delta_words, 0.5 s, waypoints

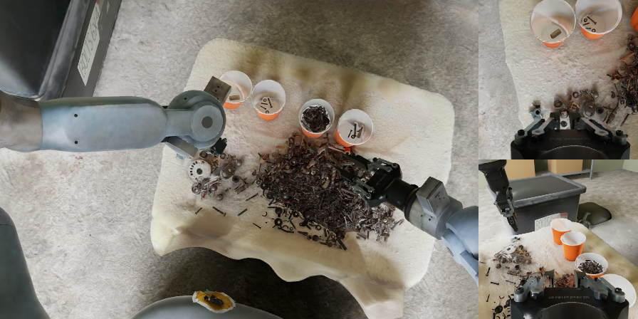R 203 1131 309, -63 54 57, 67 0 74, 30. L -69 1198 363, 1 99 14, 87 6 -48, 15. Camera 1302, 0 96 27, 100 0 0

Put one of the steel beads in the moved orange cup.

R right 0 tipaway 0 open 1 L right 54 up 27 away 126 tipleft 1 close 8
